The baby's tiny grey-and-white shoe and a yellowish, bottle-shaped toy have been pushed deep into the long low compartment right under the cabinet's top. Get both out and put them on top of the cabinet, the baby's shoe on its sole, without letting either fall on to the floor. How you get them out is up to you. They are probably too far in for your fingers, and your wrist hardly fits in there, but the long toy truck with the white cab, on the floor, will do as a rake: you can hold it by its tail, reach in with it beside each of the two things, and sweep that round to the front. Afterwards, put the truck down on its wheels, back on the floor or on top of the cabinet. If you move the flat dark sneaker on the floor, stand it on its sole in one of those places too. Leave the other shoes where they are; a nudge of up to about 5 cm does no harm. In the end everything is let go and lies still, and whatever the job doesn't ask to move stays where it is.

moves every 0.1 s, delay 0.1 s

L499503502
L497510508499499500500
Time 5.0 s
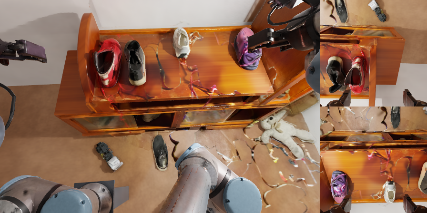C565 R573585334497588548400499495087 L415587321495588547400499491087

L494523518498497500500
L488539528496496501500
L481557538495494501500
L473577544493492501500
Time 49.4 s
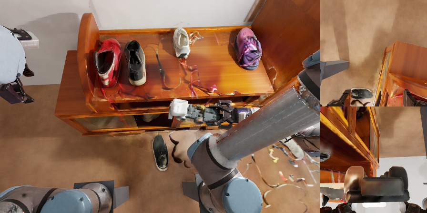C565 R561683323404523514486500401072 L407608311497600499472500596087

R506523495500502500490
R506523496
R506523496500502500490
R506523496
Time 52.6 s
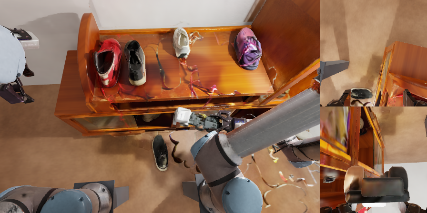C565 R569708322406526520479501402072 L407608311497600499472500596087

R500504499
R500503499
R499502499
hold
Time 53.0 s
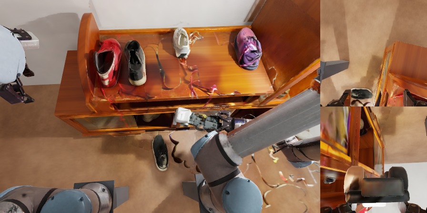C565 R569709322406526520479501402072 L407608311497600499472500596087

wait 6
R498500506500503501490
R496500511500506502490
R494500517500509502490
R493501520500511502490
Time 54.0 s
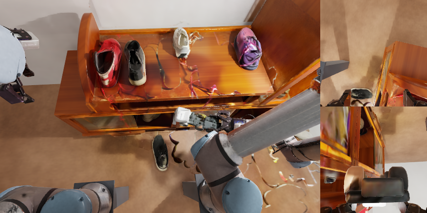C565 R569709323406525522478500402072 L407608311497600499472500596087

R492500522500512501490
R492500523500512501490
R492500524500512500490
R491500524500512500490
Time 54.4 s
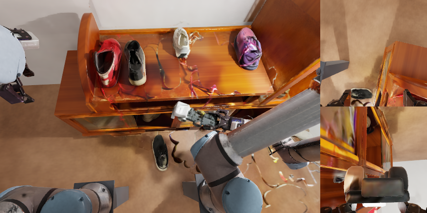C565 R567709328408524530469500405072 L407608311497600499472500596087

R492500524500512500490
R492500524500512500490
R492500524500512500490
R492500523500512500490
